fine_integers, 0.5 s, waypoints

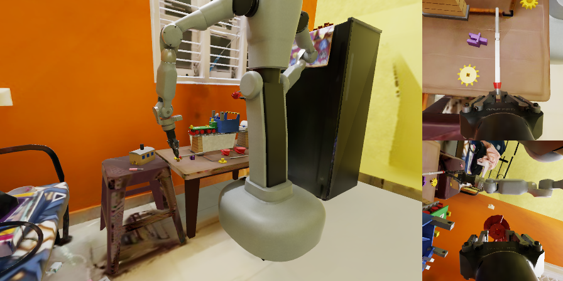R 243 -13 426, 26 96 -1, -31 10 95, 36. L 232 449 64, 0 -24 -97, -100 -7 2, 10. Camera -814 885 450, 81 -53 -25, -54 -84 1
24332,-1264,42587,-649,19804,18694,3630,23209,44882,6373,21638,-20104,2421,963

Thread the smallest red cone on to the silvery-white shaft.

25388,-1147,45008,-959,20932,17857,0,23861,43016,8698,21114,-19705,3051,0
